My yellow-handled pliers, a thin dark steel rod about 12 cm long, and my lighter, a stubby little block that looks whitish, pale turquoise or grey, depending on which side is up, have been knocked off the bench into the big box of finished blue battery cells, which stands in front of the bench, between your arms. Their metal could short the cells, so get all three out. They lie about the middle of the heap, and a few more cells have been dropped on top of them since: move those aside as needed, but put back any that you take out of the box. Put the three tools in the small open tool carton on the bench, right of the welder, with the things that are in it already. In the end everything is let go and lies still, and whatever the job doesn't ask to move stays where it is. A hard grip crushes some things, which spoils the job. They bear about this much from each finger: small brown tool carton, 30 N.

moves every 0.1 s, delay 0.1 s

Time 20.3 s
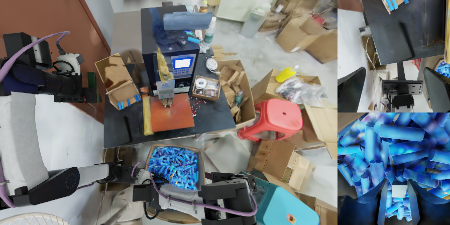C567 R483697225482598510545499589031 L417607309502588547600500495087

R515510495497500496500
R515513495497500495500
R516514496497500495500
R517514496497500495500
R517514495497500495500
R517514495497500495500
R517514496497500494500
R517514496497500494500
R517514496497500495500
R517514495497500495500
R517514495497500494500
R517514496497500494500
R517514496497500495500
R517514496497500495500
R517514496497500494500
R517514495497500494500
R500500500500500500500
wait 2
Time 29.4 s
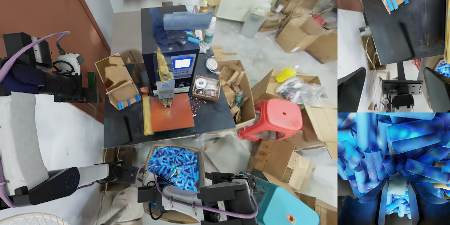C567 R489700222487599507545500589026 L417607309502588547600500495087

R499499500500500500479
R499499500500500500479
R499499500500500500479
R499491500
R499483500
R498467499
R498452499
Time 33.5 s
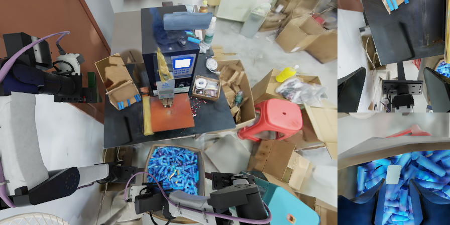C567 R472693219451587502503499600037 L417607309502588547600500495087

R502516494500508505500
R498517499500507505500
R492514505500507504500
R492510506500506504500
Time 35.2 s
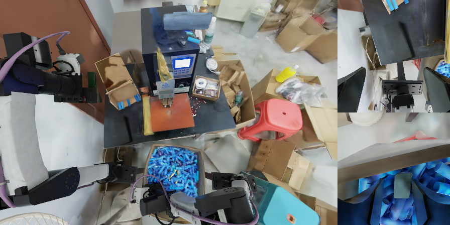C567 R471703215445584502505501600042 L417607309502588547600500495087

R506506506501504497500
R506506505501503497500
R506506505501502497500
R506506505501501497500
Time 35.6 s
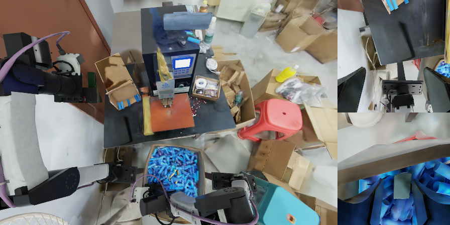C567 R471703215445583503508502600042 L417607309502588547600500495087

R506505504501501497500
R505505504
R505505504
R505505504
R505505504
R505505504
R505505504
R505505504
R505505503
R505505503
R505505503
R505504505501500498494
R505504506501500498494
R506504505501500497487
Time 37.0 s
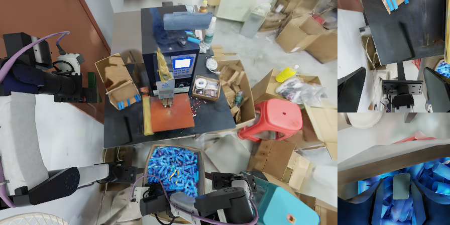C567 R471703216445583504509501600038 L417607309502588547600500495087

R505503503500499498487
R505503501500499498487
R506503499499498498487
R506503498499498498487
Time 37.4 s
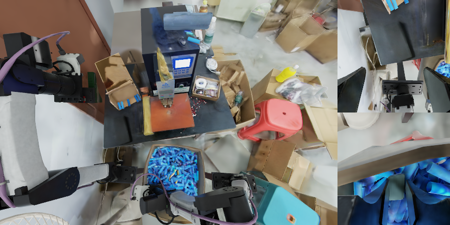C567 R471704218445583506510500599023 L417607309502588547600500495087

R506503498499498498487
R505503498499498498494
R505503498499498498494
R505503498499498498494
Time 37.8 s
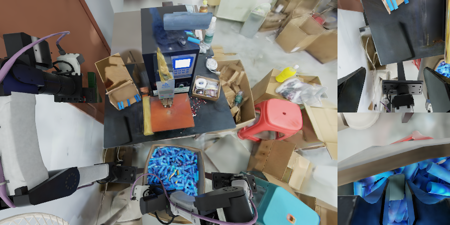C567 R471704218445583506510500599023 L417607309502588547600500495087

R505503498499498498504
R506503498
R505503498
R505503498
R505500499
R505497499
R504491499
R504486499
R504474500
R505461501
R505450502
R500439502499498502504
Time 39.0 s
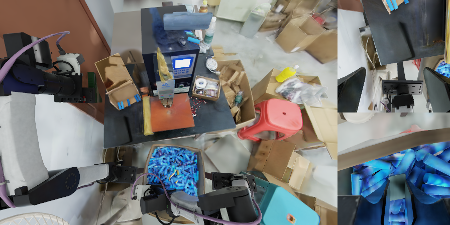C567 R474702219449586507511499599021 L417607309502588547600500495087

R500438500499497503500
R495440498499497506500
R485449496498497509500
R479457495498497511500
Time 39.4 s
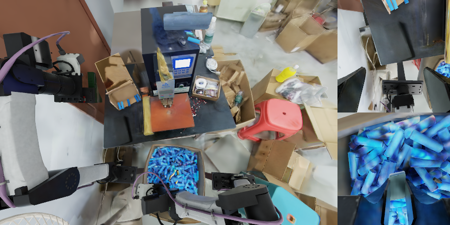C567 R481693221456590508511496599021 L417607309502588547600500495087

R475462494497497512500
R472463493497498513500
R470462493497498514500
R469462492497498515500
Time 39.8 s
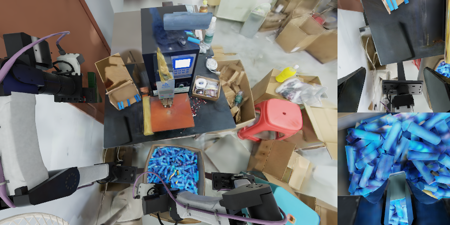C567 R483692221458591509511496599021 L417607309502588547600500495087

R471465493497498514500
R479474495498498510500
R487486496499498506500
R494496498499499503500
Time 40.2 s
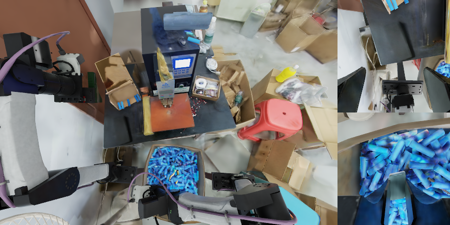C567 R476684220449586506510499600021 L417607309502588547600500495087

R498500499
hold
hold
hold
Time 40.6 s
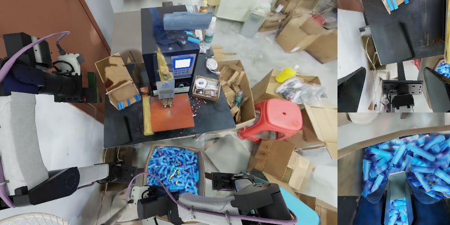C567 R475683219447585505509500600021 L417607309502588547600500495087

R502502501
R502502501
R502502501
R502502501
R503502501
R502502501
R506494505500502498500
R511486509500503498500
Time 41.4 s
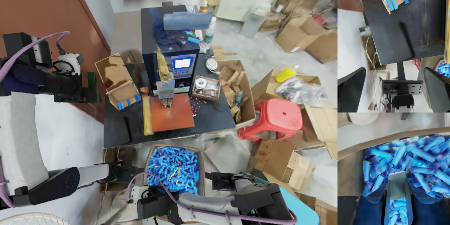C567 R474683219447585505509500600021 L417607309502588547600500495087

R519472516499506496500
R526462521498508494500
R538457531496512491500
R546455537495515488500
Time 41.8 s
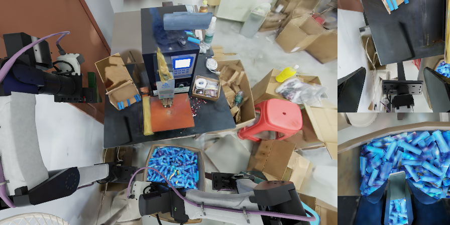C567 R478673225447584507514501599021 L417607309502588547600500495087

R554459544495518487500
R560465546494520485500
R566476547494521484500
R568481547493522483500
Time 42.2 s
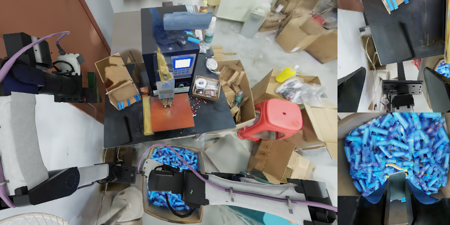C567 R492659242454588514534503594021 L417607309502588547600500495087

R568483546494521484500
R566481546495521485500
R565480546496520487500
R564479546496519487500
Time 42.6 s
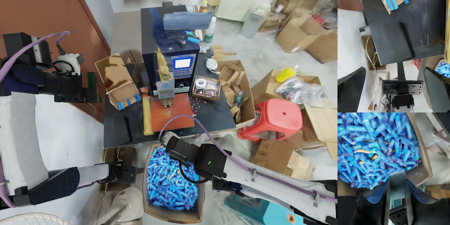C567 R511654261469593521559501581021 L417607309502588547600500495087

R562481547497519488500
R559483548498519489500
R555489552499519490500
R552494556499520490500
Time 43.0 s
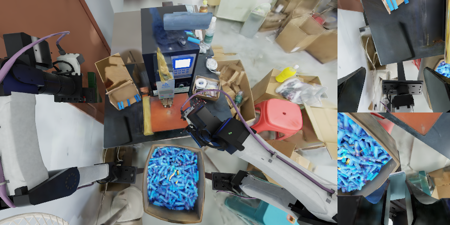C567 R529647281481594529579497562021 L417607309502588547600500495087

R546500560499521491500
R543503564501522492500
R538505568503523494500
R534507573506524496500
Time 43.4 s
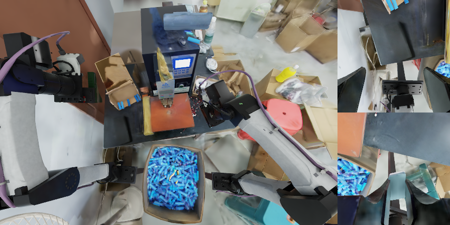C567 R544646301493594532592494539021 L417607309502588547600500495087

R528510578509525499500
R524513581510526500500
R522514583511528502500
R521515585512529503500
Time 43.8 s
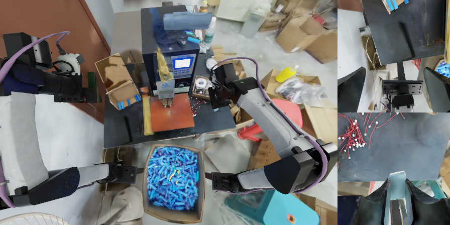C567 R554649324502592539598492515021 L417607309502588547600500495087

R520516580512528504500
R519517575512526504500
R516526561510522504500
R513535550509519503500
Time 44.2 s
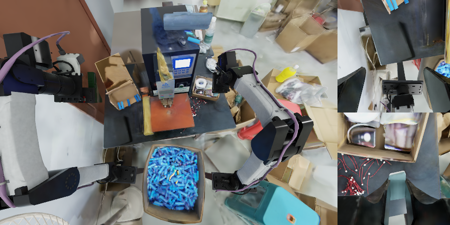C567 R560654347508587548599496490021 L417607309502588547600500495087

R508545533506514502500
R505551523504510501500
R503551513502507500500
R503549508500506499500
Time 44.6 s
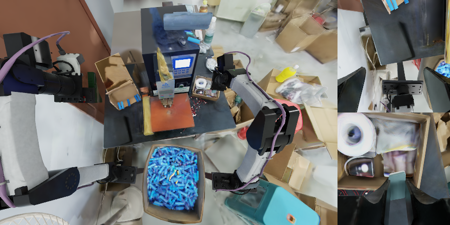C567 R562664356510584553598501480021 L417607309502588547600500495087

R504536506500505499500
R504525506500505498500
R504517504500505498500
R504517502499505498500
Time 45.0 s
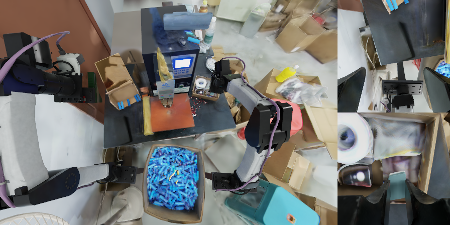C567 R562671358510583554598502479021 L417607309502588547600500495087

R504518500498504498500
R504519499497504498500
R504518498496503498500
R503513497497502499500
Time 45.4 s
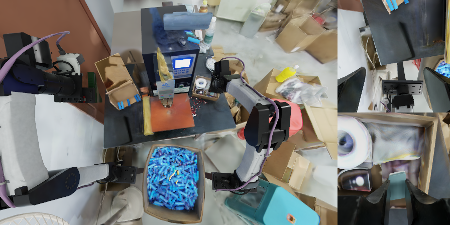C567 R562673359512583554597501477021 L417607309502588547600500495087

R501505498
hold
R500498500
R500498500
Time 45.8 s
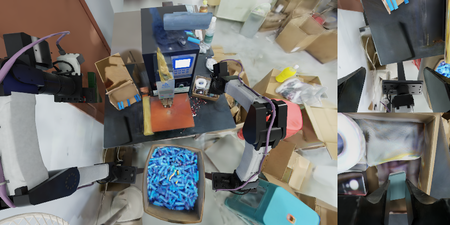C567 R563676358514584552597500475021 L417607309502588547600500495087

R500498500
R499498500
R499498500
hold
R500498500
R499498500
hold
R500498500500500500514
R500498500500500500511
R500498500500500500507
hold
